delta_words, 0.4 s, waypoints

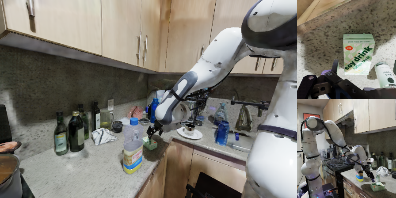R 66 368 641, -20 94 27, -81 0 -59, 87. Camera 468, 1 17 99, 100 -7 0

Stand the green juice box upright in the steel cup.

R left 7 down 71 away 14 tipaway 1 ccw 2 open 1
